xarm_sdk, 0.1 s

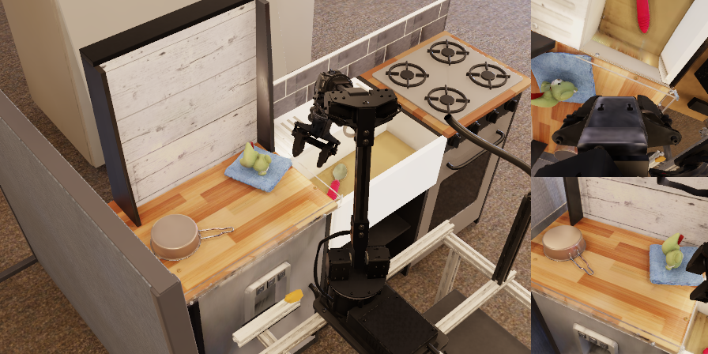R 274 -140 214, 1 30 -95, -92 -38 -12, 40. Camera -443 537 1134, 56 -44 -71, -62 -79 0
arm.set_servo_cartesian([274.2, -139.5, 214.2, -172.6, 15.7, -65.5])
arm.set_gripper_position(646)

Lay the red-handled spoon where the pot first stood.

arm.set_servo_cartesian([277.9, -166.7, 206.4, -174.5, 9.3, -61.8])
arm.set_gripper_position(660)
